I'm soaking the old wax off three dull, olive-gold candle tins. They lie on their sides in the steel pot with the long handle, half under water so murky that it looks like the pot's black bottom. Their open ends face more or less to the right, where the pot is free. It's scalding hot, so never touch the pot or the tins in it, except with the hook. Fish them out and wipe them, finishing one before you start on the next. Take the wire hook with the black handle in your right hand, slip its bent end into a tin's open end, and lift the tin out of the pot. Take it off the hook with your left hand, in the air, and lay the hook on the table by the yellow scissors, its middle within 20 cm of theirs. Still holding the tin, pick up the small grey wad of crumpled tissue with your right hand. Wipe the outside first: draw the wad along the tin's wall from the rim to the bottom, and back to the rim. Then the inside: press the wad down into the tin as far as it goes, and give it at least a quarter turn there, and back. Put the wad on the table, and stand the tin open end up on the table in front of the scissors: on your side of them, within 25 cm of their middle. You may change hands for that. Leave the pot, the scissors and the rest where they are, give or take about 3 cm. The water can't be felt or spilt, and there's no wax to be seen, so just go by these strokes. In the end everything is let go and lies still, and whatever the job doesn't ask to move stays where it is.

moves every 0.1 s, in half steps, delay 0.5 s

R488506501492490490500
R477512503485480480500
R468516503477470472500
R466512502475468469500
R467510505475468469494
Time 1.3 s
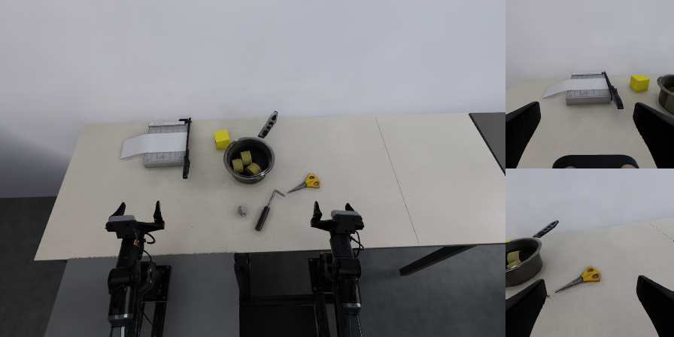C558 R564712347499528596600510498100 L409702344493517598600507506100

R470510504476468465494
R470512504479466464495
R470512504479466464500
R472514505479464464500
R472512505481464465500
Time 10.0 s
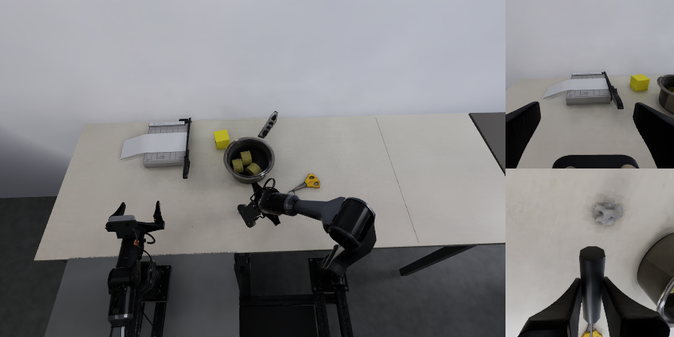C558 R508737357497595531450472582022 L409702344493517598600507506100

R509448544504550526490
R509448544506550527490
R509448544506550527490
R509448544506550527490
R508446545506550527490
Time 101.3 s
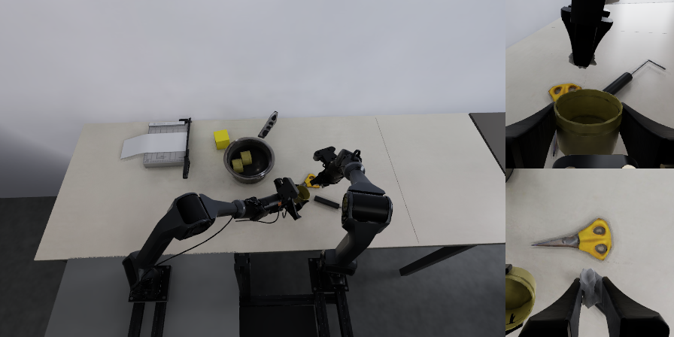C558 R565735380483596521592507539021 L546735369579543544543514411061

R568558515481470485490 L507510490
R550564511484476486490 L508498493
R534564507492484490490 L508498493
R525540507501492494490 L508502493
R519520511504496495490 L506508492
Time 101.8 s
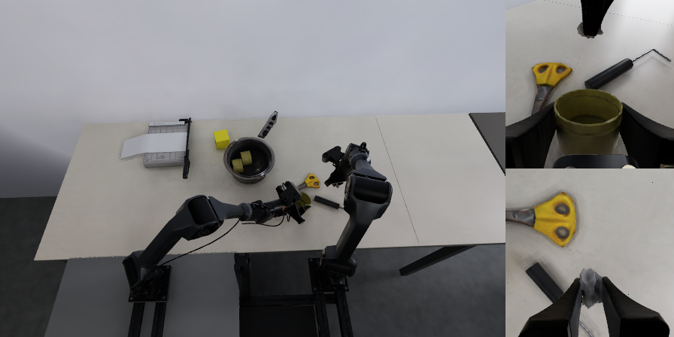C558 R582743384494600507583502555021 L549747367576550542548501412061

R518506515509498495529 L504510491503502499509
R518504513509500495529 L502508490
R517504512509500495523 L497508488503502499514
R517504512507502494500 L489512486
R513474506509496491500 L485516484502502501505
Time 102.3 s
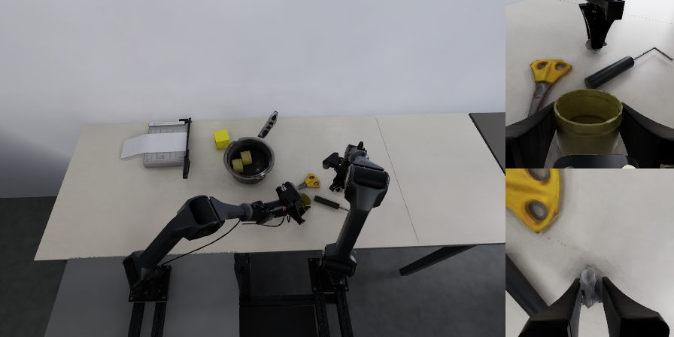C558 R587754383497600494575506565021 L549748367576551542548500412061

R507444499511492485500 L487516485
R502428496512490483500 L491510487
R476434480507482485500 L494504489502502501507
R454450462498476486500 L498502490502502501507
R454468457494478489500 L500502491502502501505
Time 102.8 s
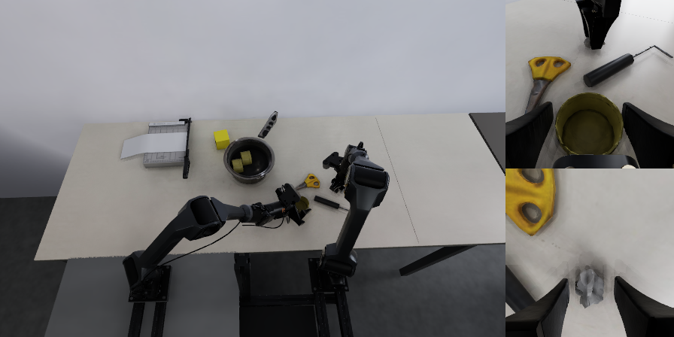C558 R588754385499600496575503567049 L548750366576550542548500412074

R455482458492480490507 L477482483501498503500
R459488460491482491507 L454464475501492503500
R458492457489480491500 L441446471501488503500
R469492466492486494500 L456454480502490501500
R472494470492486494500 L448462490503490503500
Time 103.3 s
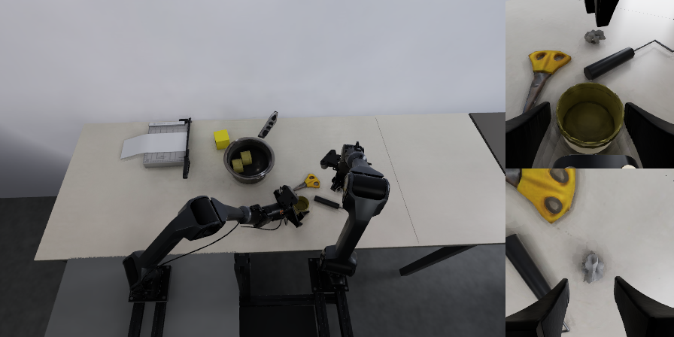C558 R586744382508600502566493575049 L547751366576550542548500412079

R470496469491484491500 L434470496503490503500
R465498465489480491500 L418472498502488505500
R474498471493484492500 L438478501501490503500
R483512479492490494500 L436480506501490503500
R490528484490492493500 L425480510503488503500
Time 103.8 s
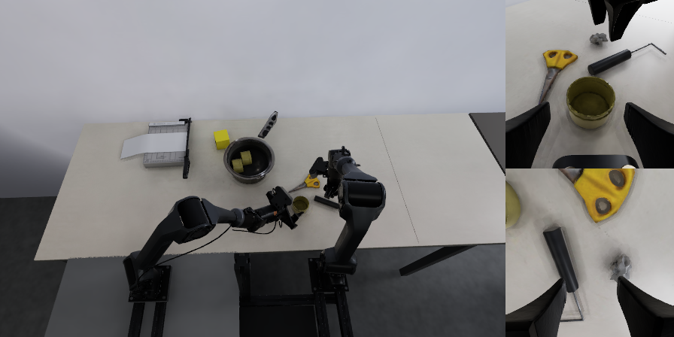C558 R578742375514599497554495584056 L539744362572552546553500415079

R491540487486492492500 L411478512502486505500
R492536490489494495500 L431484513503488503500
R494522493493498497500 L433484513501488503506
R496508498 L424482512502488505506
L411480512502486505500
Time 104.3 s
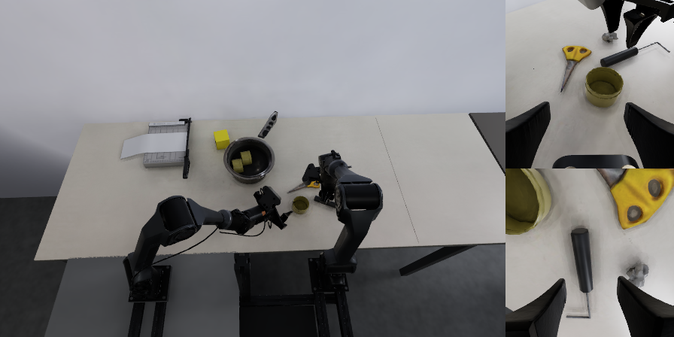C558 R573743370518598494545498589056 L528739360569553550558501419079

L432486511502490505500
L430488510500490504500
L423486509500488504500
L410484510499486506500
L431490506499490506500
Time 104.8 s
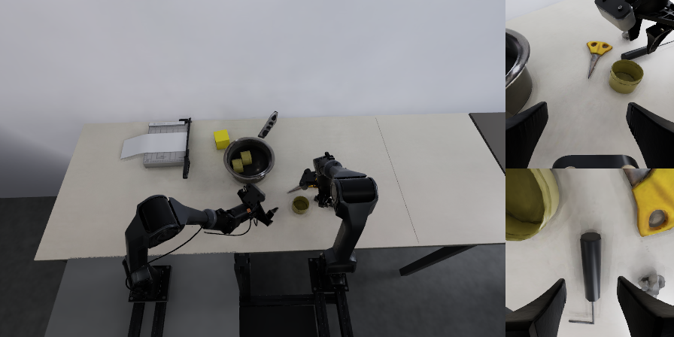C558 R572748368522597487542503591056 L513735362563555555565503424085

L430492505499490506505
L423494505499490508505
L410492505499488508500
L429496503497490507500
L429496501497490507500
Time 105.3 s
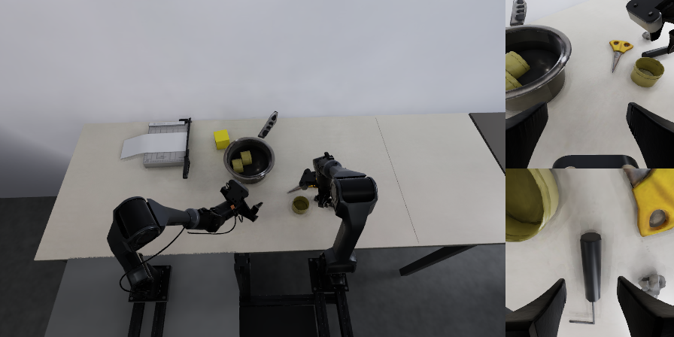C558 R572748368522597487542502591056 L496730365556555562572504431085

L422494502497488507500
L411492504497488507500
L429496501497490507500
L432496500497492507505
L426494499496492509505
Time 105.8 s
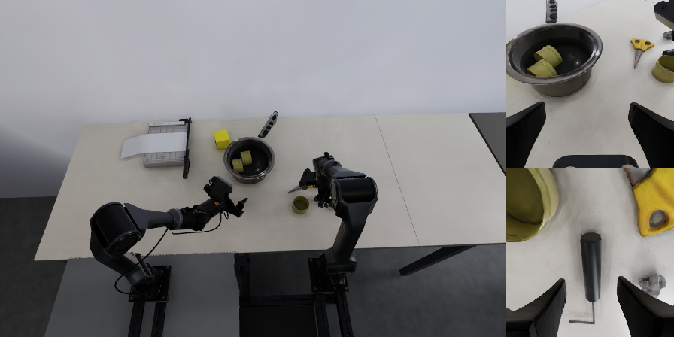C558 R572749368522597487542502591056 L482727367550556566577506437089

L416494502496490509500
L433498498497492507500
L443500496497494507500
L449500497497496507500
L453502496497496507500
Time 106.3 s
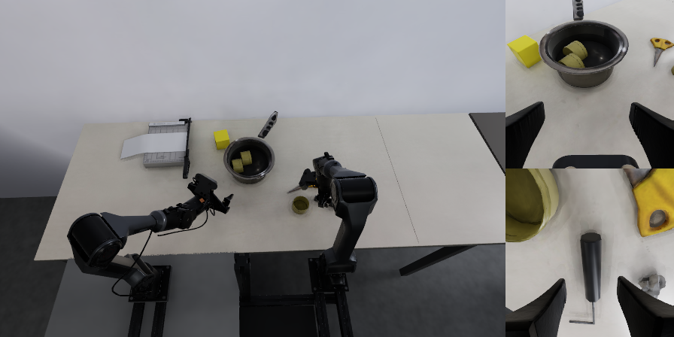C558 R572749368522597487542502591056 L468723369542557570583507444092

L460504497497498507500
L467506496496498505500
L472506494
L476506494497498503500
L479506493
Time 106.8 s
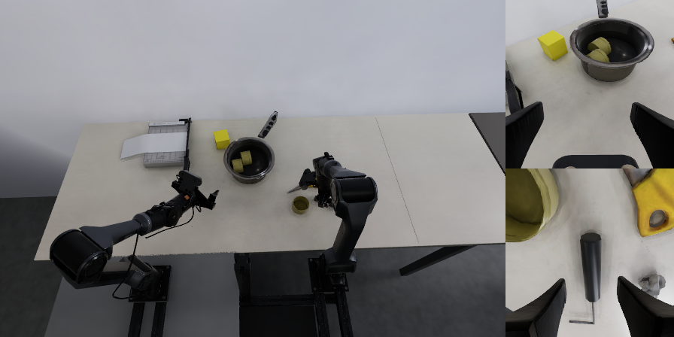C558 R572748368522597487542502591056 L455720370536558573586509450093

L478506495496498505500
L478506495496498505500
L483508494
L490508493
L494508493
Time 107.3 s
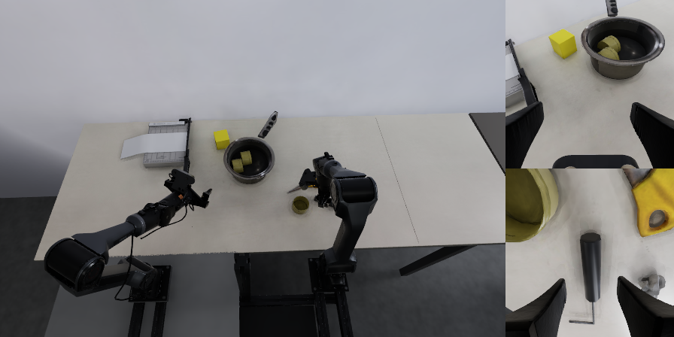C558 R572748368522597487542502591056 L450719371534559574587510452093

L494508493
L494510493
L494510493
L496508494
L497506497
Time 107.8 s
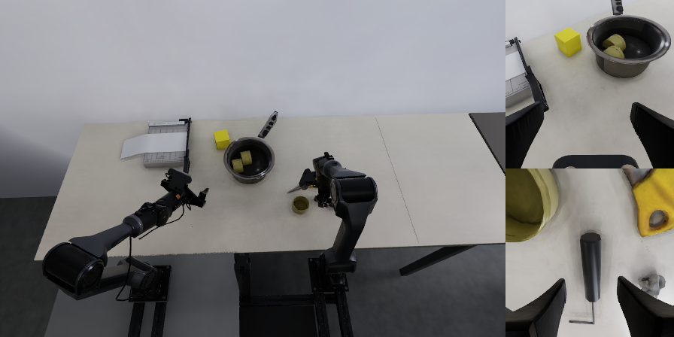C558 R572748368522597487542502591056 L447719371532559574588511453093

hold
hold
hold
hold
R500514500
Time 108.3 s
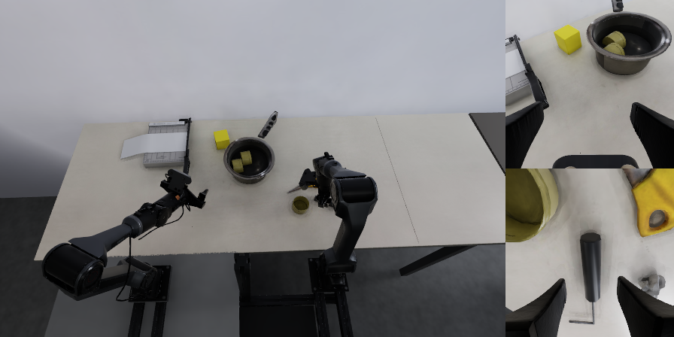C558 R572748368522597487542502591056 L446719370531560573588511453093

R500526500502498501500
R499536502502498501496
R501542498
R501530494
R501518492
R501506492
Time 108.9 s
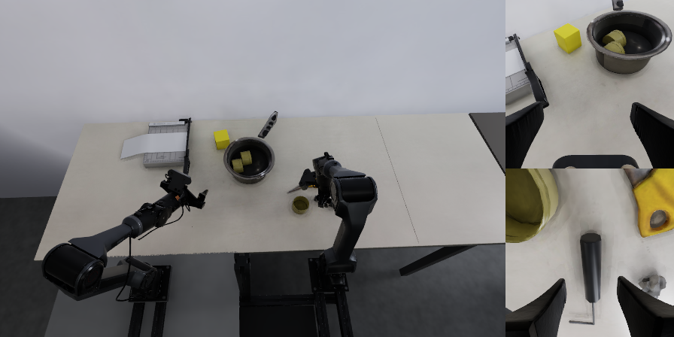C558 R572749368522597487542502591056 L446720370531561573588511453093

R500504491
R500504489
R500504489
R501502492496500498460
R500502496498498499460
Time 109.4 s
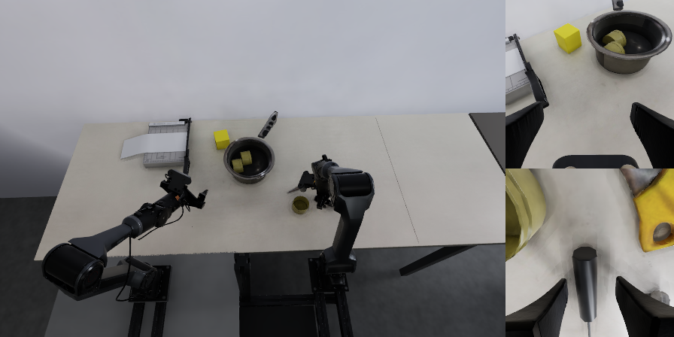C558 R572755370522597490541501591052 L446720370531561573588511453093

R501500498498498499461
R501500498500500500478
R501500498500500500478
R501500498500500500478
R500474500511510500490
R499448502522522501490
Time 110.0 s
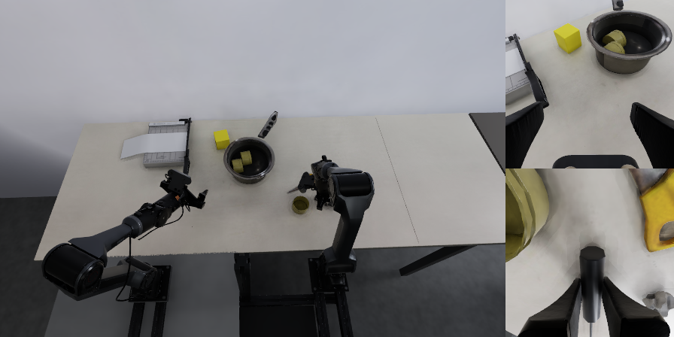C558 R572755369522597489541501591022 L446720370531561573588511453093

R492426507532528501490
R484414515540530503490
R470412524541530506490
R456412529542528508490
R438416540541528512490
R425416550541526516490
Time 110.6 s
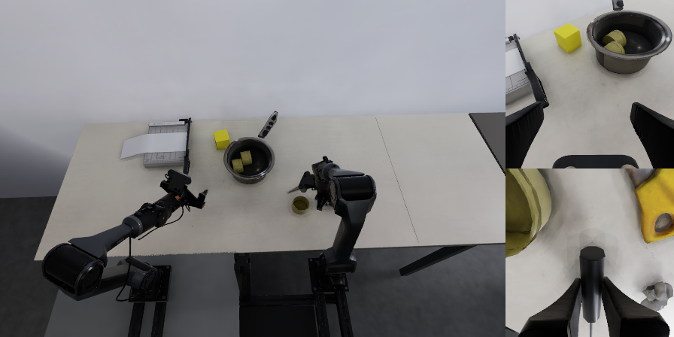C558 R572751368522597493546496589022 L446720370531561573588511453093

R417416557541528521490
R414414560540528523490
R412414559536530527490
R413414557535530529490
R415414556533530530490
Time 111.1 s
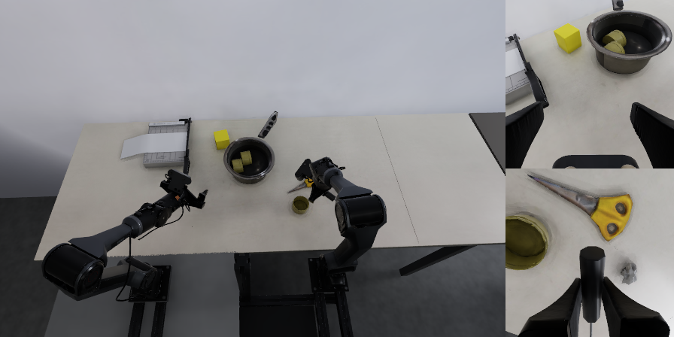C558 R564736373518597515562477575022 L446720370531561573588511453093

R416416554531530534490
R417418553528530535490
R420422552526530536490
R420426552521530536490
R422426551520528538490
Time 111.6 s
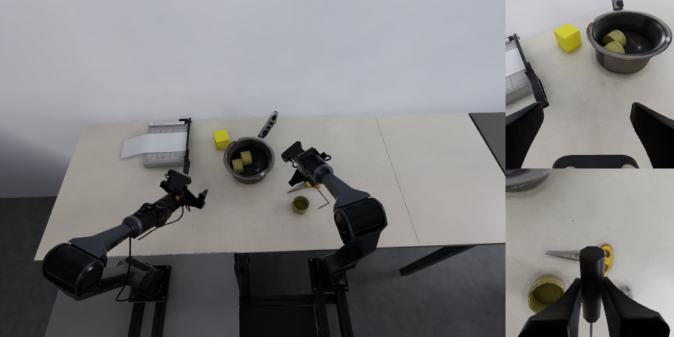C558 R547723384509594534578472555022 L446720370531561573588511453093

R422426551518528537490
R423428549518528539490
R446448533514520528490
R472466518508510517490
R491480509504504506490
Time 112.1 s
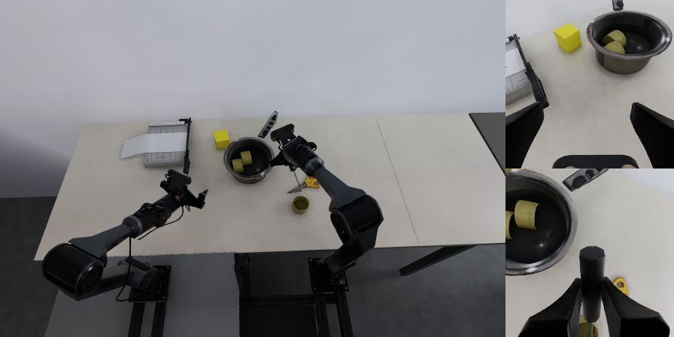C558 R530709394497587549593484534022 L446720370531561573588511453093

R496482509
R497484507
R497484507
R498486505
R498490504
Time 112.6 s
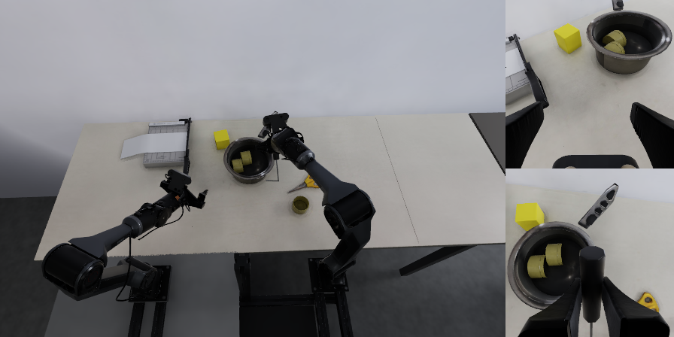C558 R518702400490582556598499520022 L446720370531561573588511453093

R502496501
hold
hold
hold
R491496529511506500490
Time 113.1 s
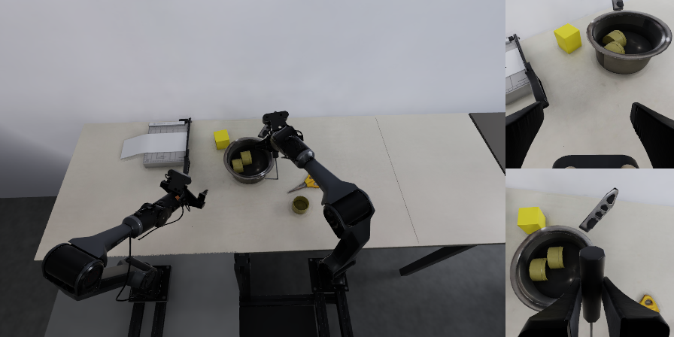C558 R518700401489581557598499520022 L446720370531561573588511453093

R483492558520510500490
R477490575524512500490
R470488585530510502490
R467486588531510503490
R467486584531508503490
R466502581527506503490
R467520577524504504490
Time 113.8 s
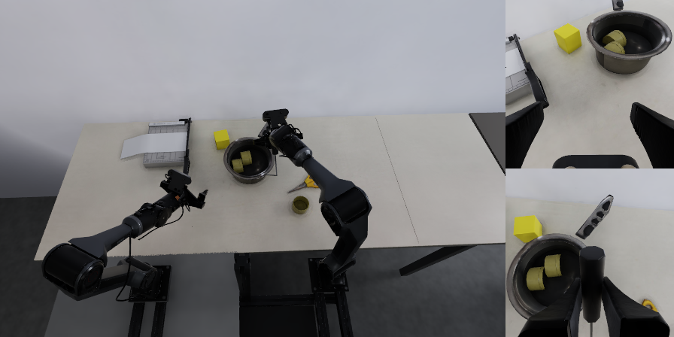C558 R517700406492578561599498515022 L446720370531561573588511453093

R470526566519502502490
R477546540513498501490
R485562519508498501490
R487572505504496500490
R488570501
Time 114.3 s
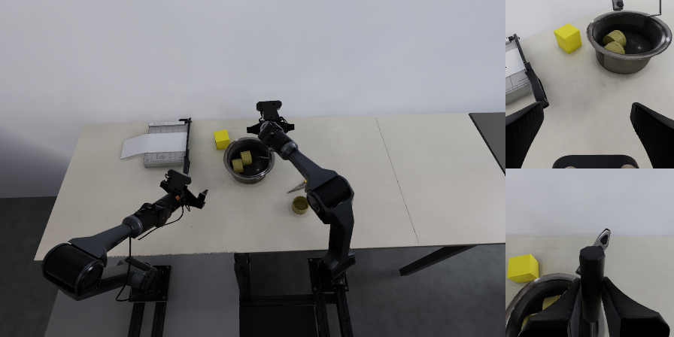C558 R513700423497566575600498506022 L446720370531561573588511453093

R489562500
R464536497 L521492512500512509500
R437518494 L540484523500524520500
R416506493 L556476532501534527500
R411498493 L562474532503538532500
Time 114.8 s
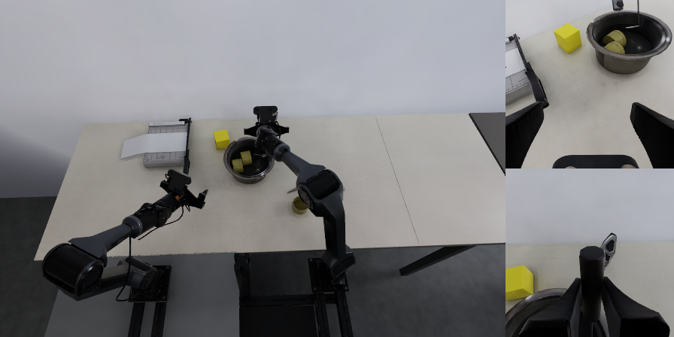C558 R511710430498561579600499503022 L446720370531561573588511453093

R446492493 L563476531504538535500
R475488493 L562478528503536537500
R497478497 L560478527506534540500
R499468497 L558478528508530541500
R499456497 L554476531511528540500
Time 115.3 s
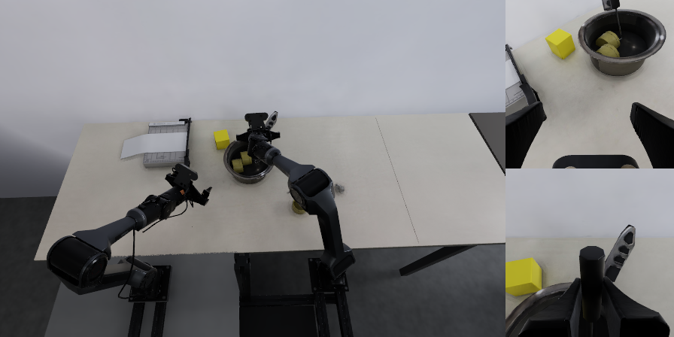C558 R501717429496560580600499506022 L451718374534563570581519444093

R499444497 L551476532511526538500
R502424496 L549476529512522536500
R502406496 L545478527515520535500
R502408496 L536480523513514530500
R506406496 L533480524514512528500
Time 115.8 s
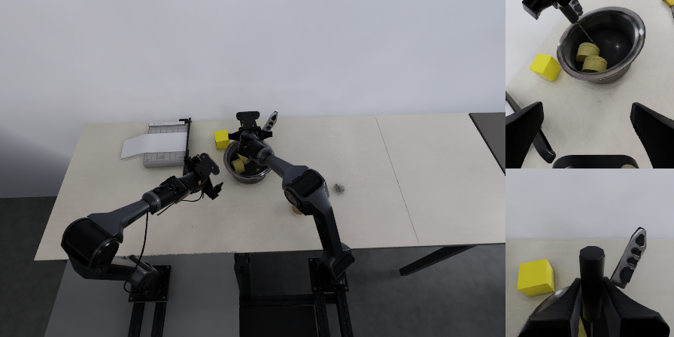C558 R495715429496561579600498506022 L464714380533569564557539428093

R509404495 L535476525515510529500
R511414494 L534478522514510526500
R529418485506504501490 L535476525516508527500
R544422476513508499490 L537476525518508528500
R546432477515510500490 L531478523517506525500
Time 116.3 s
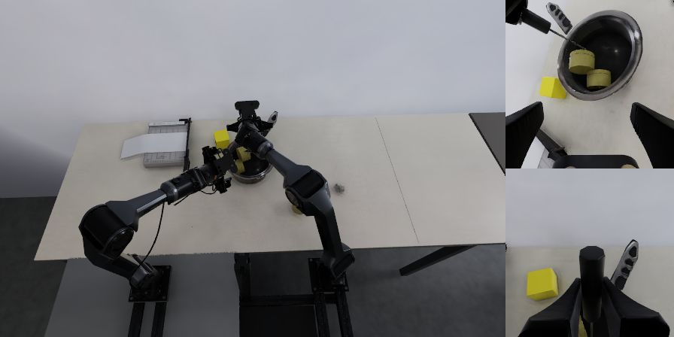C558 R495702429497561579600498505022 L473711386527571565534556425094

R555432475520512500490 L532478526519504526500
R561434471522514499490 L533478528521502527500
R557442471521512498490 L530480527522502525500
R534456483515506500490 L534480531524502529500
R512472492511500500490 L538482537527500532500
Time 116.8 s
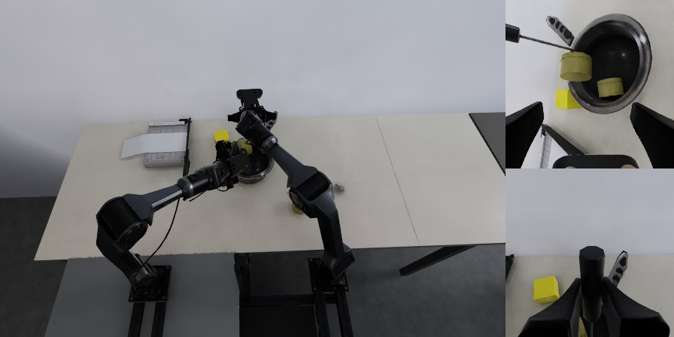C558 R497689428498560580600498505022 L480709390521569569518567428094

R501484498506498501490 L529482528522498523500
R498488499 L523486528522496523500
R498488499 L521488527521496521500
R498488499 L523486528521496521500
R498488499 L513486519518496515500
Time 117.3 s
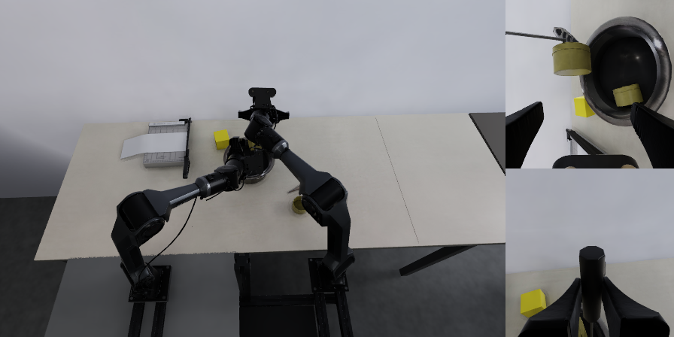C558 R509678423506550586600498494022 L489707396513562577499578438094

R498492499 L510484518517496512500
R499496497 L508484517516494509500
L508486517516494509500
L507486514516494509500
L507486514516496509500
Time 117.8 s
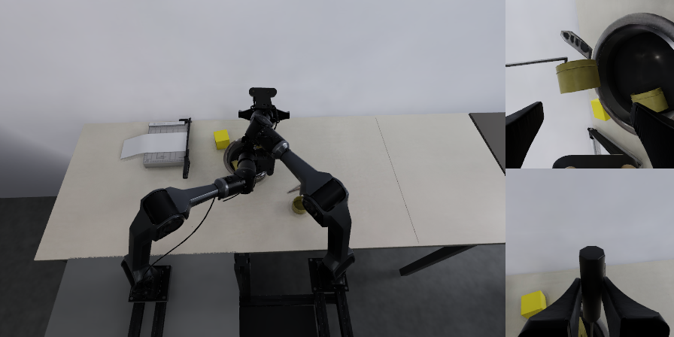C558 R509677423506549587600498494022 L495709401505554584486584447094

L507484514516496509500
L506482511512496508500
L503480508509494504500
L500478504508494501500
L497478501506496501500
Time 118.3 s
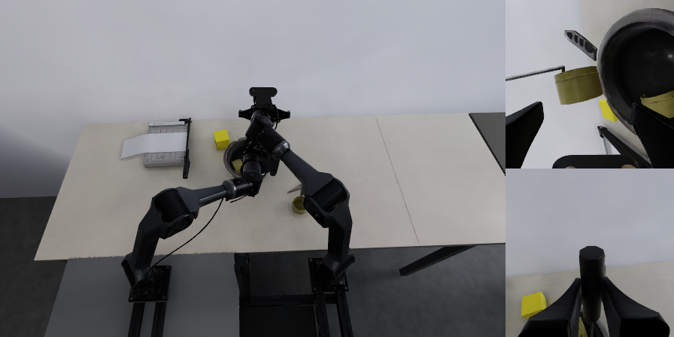C558 R509676423505548587600498495022 L498710404501547588479586454094

L496478500506496501500
L496480500506496501500
L496480500506496501500
L498482499
L500486500
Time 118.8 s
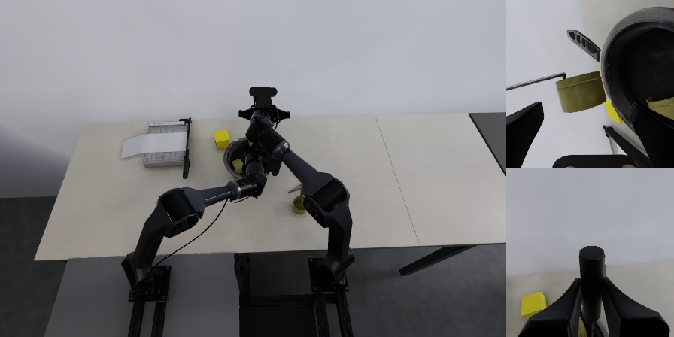C558 R509676423505548587600498495022 L499711406499544590476587457094

L500490500
L500494500
hold
hold
L503504512500490491500
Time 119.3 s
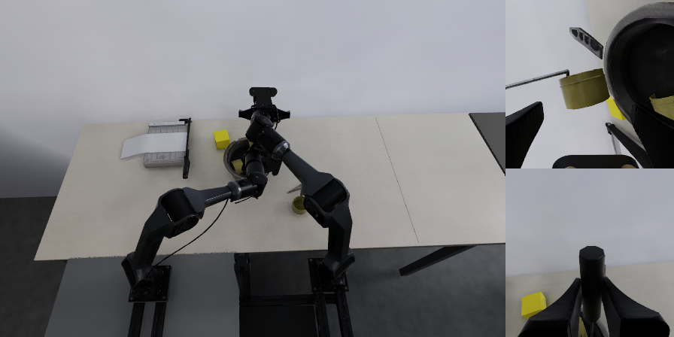C558 R509676423505548587600498495022 L499710406498542591475588459094

L507510527501480483500
L510520537499472478500
L507534538497468477500
L504538539495468478500
L502538538495468476500
L493536541496476485492
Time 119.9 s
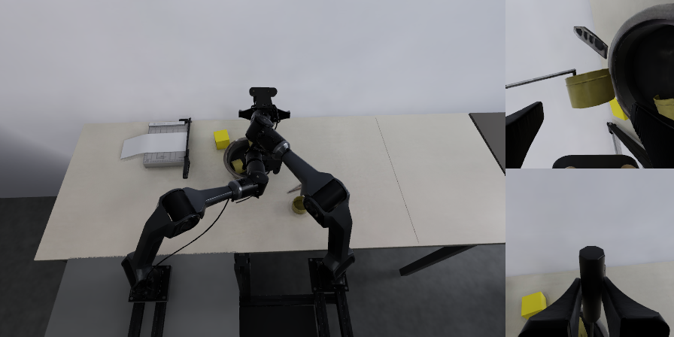C558 R509676423505548587600498495022 L500708407497540591479589460094

L486534540496486494492
L488528527496494500485
L491522516495498502489
L495516506497500501494
L496514505
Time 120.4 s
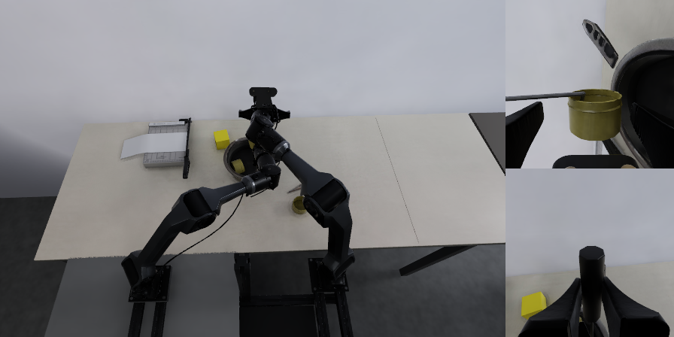C558 R509676423505548587600498495022 L504711415486541590502591459092

L497514503
L497514503
L499514502497502501460
L499512502497502501460
L499510502497500501460
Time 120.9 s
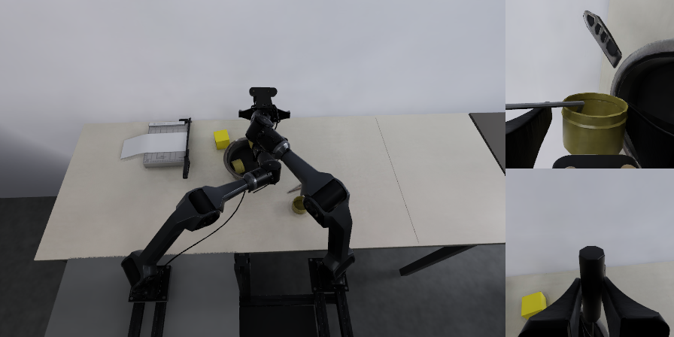C558 R509676423505548587600498495022 L502713419482541589505591459076

L499506502497500501460
L500504500497500501460
hold
R506506501 L495502502
R513514501 L488500501
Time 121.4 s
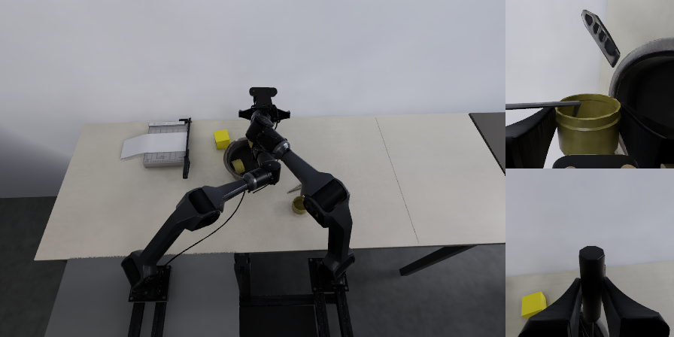C558 R509676423505548587600498495022 L502714419482542589505591459061

R531520499 L472496503499496502490
R552520497 L456488504498494504490
R572518495496500489490 L434478496497490507490
R580516492489500480490 L417470489494488508490
R581518491486498472490 L410466481493486510490
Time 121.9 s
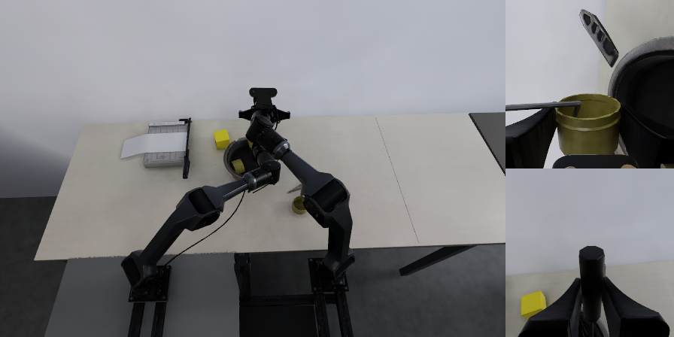C558 R509677422505549587600498495022 L502715419482543589504590458061

R556516492488500479490 L435470484497488507490
R555530481484498477490 L439474470495494506490
R561542471477494474490 L436476456490498507490
R557542471478496475490 L446480458490500507490
R559546467477494474490 L474484466489510495490
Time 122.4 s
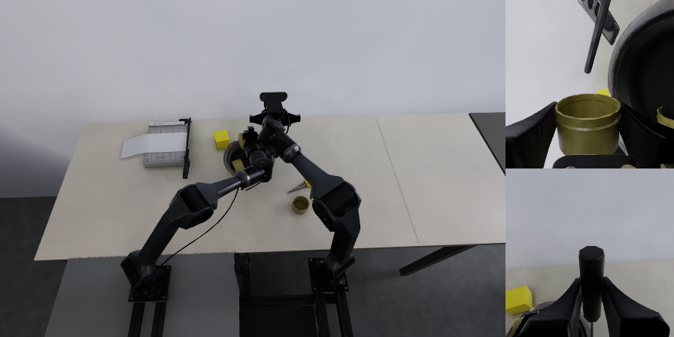C558 R519680421507550586600492497022 L491715418477546586502589454061

R559552461473492472490 L498490471483520488490
R553546465476492476490 L506492476486520487490
R555548461474492475490 L517494477486524483490
R558552458472492474490 L520496474487526481490
R552546462475494478490 L517498477490522484490
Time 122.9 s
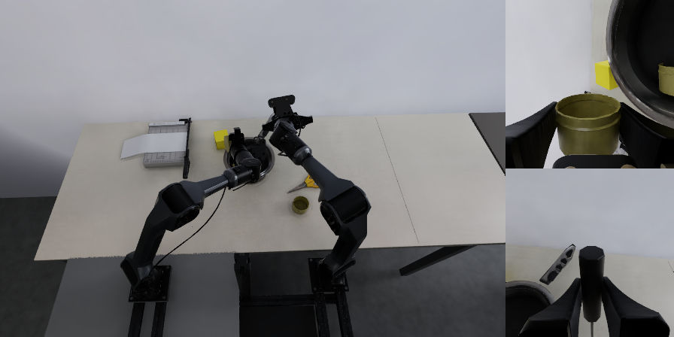C558 R530685417512557581597476503022 L479712412472550582500586448061

R556550459472492479490 L523498478489524480490
R558554454470490478490 L527498475490526478490
R551550459473492481490 L523496478491524481490
R550554457471490481490 L526496477492524479490
R552558453468488479490 L527496475491526476490
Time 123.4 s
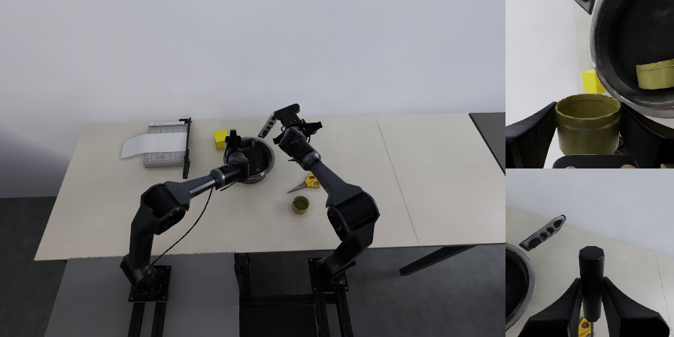C558 R539693409516566573591461515022 L480712407489561579501579439061

R546552457471490482490 L524496476493522477490
R545556454468490483490 L527496475494522475490
R546562451466488483490 L532496473495524472490
R541554457470490484490 L529494476498522475490
R541560453467488485490 L532494473500522471490
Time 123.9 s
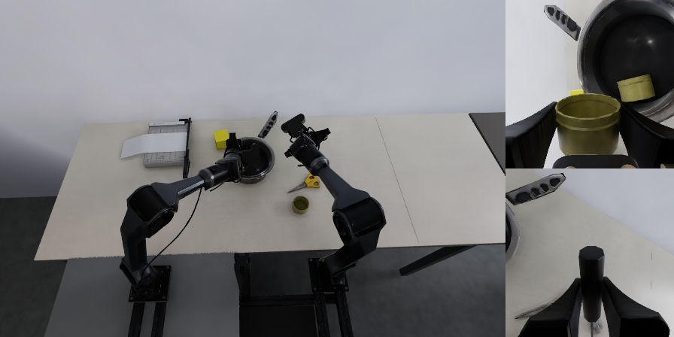C558 R549701402520575563583452529022 L484714403509567574502574433061

R541564448465486486490 L534494469499522469490
R534556454469488490490 L529492474499518473490
R533560451467488491490 L533492471501520470490
R533564447462486492490 L537492466502520466490
R529556456468488492490 L533492471504516471490
